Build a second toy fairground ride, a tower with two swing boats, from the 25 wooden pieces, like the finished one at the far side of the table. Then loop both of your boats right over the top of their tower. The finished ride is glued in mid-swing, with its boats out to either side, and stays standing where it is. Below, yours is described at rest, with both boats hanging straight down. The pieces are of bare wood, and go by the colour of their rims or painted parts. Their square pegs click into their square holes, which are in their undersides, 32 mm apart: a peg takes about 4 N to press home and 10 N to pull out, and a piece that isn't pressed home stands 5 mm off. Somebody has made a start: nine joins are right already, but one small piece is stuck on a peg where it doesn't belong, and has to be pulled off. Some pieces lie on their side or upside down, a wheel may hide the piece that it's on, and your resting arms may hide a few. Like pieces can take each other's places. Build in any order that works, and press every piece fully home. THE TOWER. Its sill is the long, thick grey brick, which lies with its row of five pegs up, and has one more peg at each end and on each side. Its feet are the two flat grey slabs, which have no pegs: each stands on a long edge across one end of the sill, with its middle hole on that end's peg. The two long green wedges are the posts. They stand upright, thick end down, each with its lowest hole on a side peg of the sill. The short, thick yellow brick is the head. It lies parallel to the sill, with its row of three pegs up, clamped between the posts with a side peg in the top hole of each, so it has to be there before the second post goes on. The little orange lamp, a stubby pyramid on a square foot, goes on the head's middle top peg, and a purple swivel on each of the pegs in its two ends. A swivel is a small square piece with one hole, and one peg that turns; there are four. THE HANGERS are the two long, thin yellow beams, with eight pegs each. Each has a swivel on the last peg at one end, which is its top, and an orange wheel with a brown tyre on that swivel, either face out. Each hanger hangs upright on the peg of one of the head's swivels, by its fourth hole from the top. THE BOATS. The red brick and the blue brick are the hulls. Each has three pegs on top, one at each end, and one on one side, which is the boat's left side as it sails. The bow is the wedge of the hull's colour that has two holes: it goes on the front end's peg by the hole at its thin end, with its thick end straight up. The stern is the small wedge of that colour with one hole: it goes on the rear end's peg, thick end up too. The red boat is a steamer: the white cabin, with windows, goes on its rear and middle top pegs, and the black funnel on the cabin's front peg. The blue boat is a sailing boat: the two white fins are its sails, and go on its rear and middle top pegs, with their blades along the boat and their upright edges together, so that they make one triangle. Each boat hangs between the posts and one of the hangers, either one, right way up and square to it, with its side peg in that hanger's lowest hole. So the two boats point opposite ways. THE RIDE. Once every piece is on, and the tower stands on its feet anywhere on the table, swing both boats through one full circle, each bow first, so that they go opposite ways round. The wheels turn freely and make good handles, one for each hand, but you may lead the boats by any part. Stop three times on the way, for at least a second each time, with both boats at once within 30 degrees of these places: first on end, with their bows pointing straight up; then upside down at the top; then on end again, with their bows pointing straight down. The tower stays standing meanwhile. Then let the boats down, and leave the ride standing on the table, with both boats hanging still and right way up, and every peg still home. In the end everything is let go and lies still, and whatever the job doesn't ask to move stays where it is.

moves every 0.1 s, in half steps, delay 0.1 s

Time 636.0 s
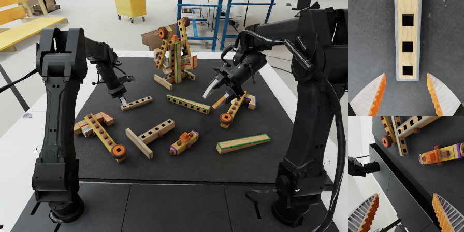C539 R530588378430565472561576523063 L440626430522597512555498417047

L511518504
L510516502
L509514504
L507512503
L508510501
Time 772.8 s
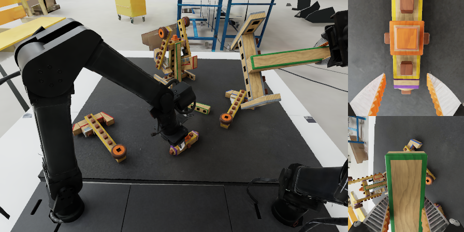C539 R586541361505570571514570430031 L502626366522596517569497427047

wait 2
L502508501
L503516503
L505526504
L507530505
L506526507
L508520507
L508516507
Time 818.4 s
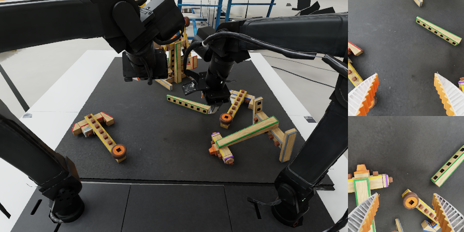C539 R527591378492595531478468592063 L482563374501572569600493506063

R482540536482520512500
R492540542486524514500
R491536552489526517500
R486538563491528524500
R481534572493530529500
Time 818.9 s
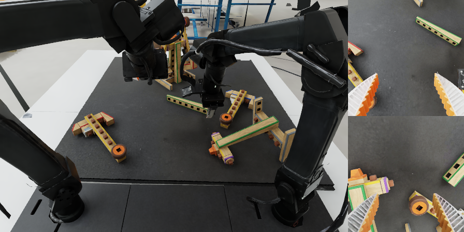C539 R529602385499598520492480598063 L482563374501572569600493506063

R476524568496526533500
R471520575498526538500
R469518580498528544500
R467510569499522540500
R468508571501522543500
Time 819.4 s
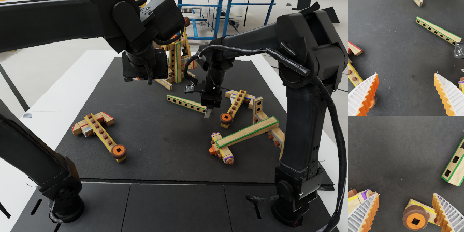C539 R532611397494598517514484598063 L482563374501572569600493506063

R467504575501522548500
R470504589503524553500
R477506598504526555500
R480506597504524555500
R476500591507520554500
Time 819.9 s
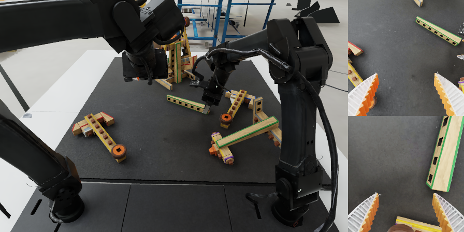C539 R534618410481596518535489593063 L482563374501572569600493506063

R474494578507514548500
R467496562508510541500
R460496553510504536500
R459498546509502533500
R462496543508500529500
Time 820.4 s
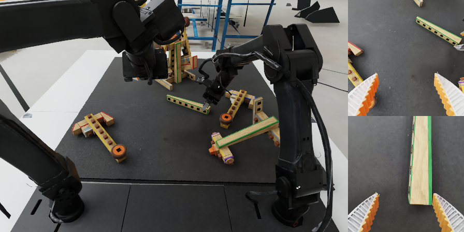C539 R535623420469593522547495588063 L482563374501572569600493506063

R467492541509500527500
R470488540510500525500
R471488536508498524500
R471490536508498524500
R471490536508498524500
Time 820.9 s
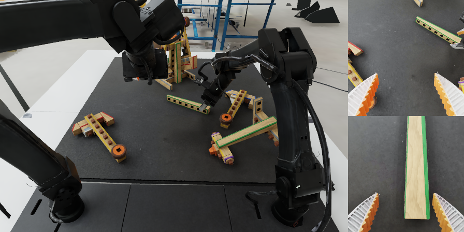C539 R534626423466591523549496587063 L482563374501572569600493506063

R473486530508498524500
R474480529508496523500
R475476527507496520500
R474476522507496520500
R474478522507496520500
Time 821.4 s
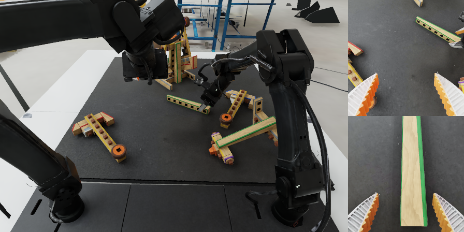C539 R533627425465590524550496586063 L482563374501572569600493506063

R475480520505494519500
R476480519505494519500
R476480519505494519500
R476478517505494519500
R476480517505494519500
R476480517505494519500
R475480516505494519500
R476480517505494519500
R476480517505494519500
R476480517505494519500
R476480517505494519500
R476480517505494519500
R478480517506494517500
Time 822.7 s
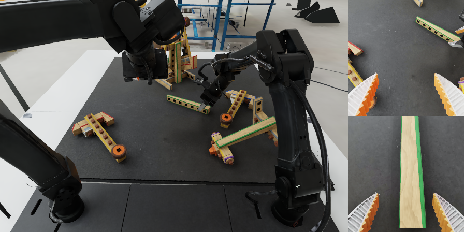C539 R533627426463590525551497586063 L482563374501572569600493506063

R480484512503496514500
R485490505503496510500
R487494501502496507500
R489496500500496506500
R490496498500496506500
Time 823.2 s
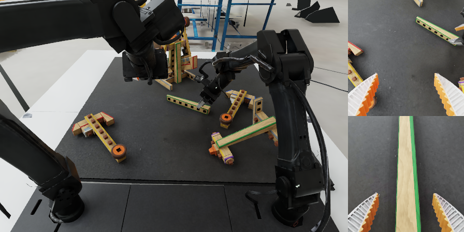C539 R531625428459587527550497586063 L482563374501572569600493506063

R490498498500496506500
R490496498
R492498499
R490506505
R488514508502498507500
R483524511502498505500
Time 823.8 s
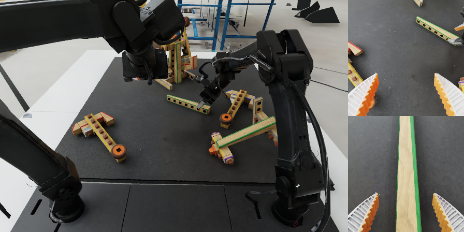C539 R531626428458587526550498587063 L482563374501572569600493506063

R479526511502498505500
R477524508
R479518509
R479510509
R477506508
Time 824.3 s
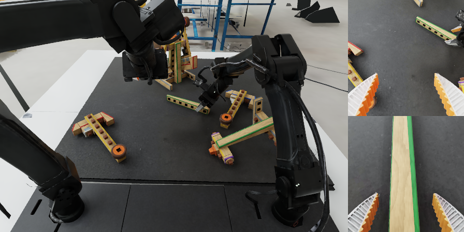C539 R531632429458587526550498586063 L482563374501572569600493506063

R476508508
R474508505
R475508503
R476504501
R478500502
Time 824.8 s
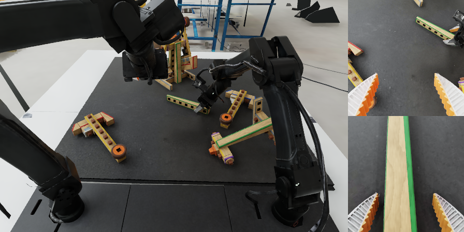C539 R530634431458587527551498586063 L482563374501572569600493506063

R478498502
R480498501
R481498499
R482498497
R482498497
R482498497
R482498497
R482498497
R484498498
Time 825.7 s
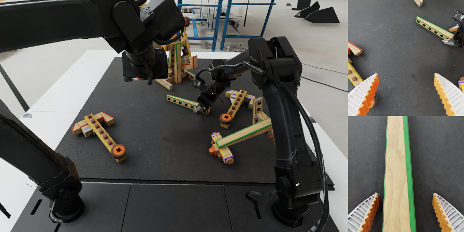C539 R529634431458586527551497586063 L482563374501572569600493506063

R487498499
R487498499
R490498498
R491498496
R494498498
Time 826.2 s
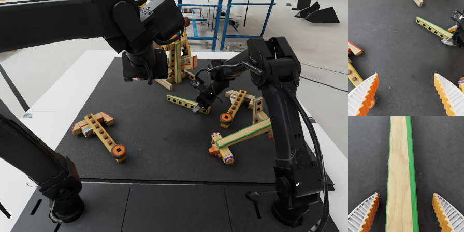C539 R528634431458586527550497586063 L482563374501572569600493506064

R494498498
R494498498
R494500498
R494498498
R494498498
R494500498
R494498498
R494498498
R494498498
R494498498
R494498498
R494500498
R496500499
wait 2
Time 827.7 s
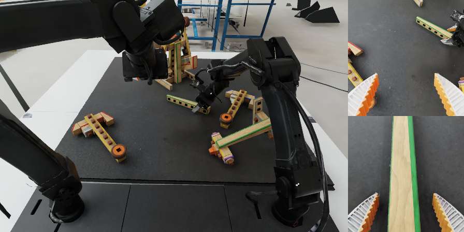C539 R527634431457586527550498587063 L482563374501572569600493506064

hold
R500500500500500500460 L508526507487508501482
R500500500500500500460 L518550515473518503482
R500500500500500500470 L526572521463528503490
R500500500500500500487 L536586524457534501500
R500500500500500500488 L541586522455540494500
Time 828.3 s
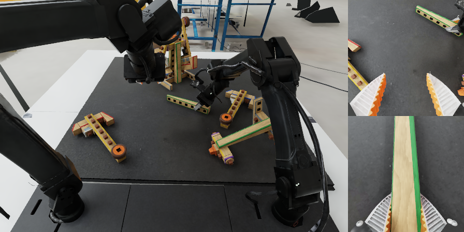C539 R527634431456586527550498587028 L482569376504580560600495501047

R500500500500500500488 L543582521457542488500
L542576518460544482500
L545574517460546476500
R500478500 L542570518464546471500
R499456502 L540566520465546467500
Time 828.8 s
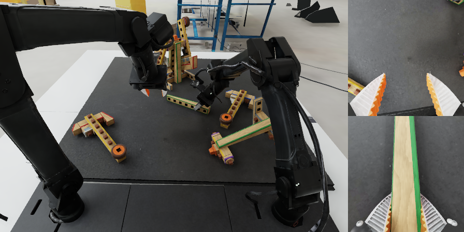C539 R527634431456586527550498587028 L485584381518592535598487484047

R497428492499498497490 L538558519470546461500
R495406481498496495490 L537552521473546458500
R495416479500496496490 L534534511481536465500
R494408459502492490490 L532526510486534465500
R492406443503486486490 L530520511489532462500
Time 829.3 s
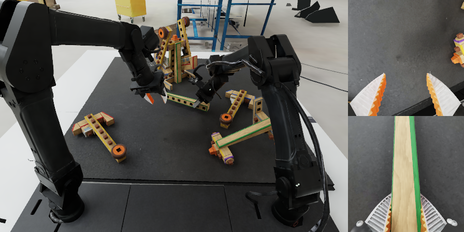C539 R525628430456587524548500588028 L487594386538591514590467470047

R496414438504486484490 L523520513491526462500
R500428421502482479490 L516522521491526458500
R509446409501480475490 L516520521492528454500
R517462423499484476490 L518516515494524459500
R516462418501480475490 L514510518498522456500
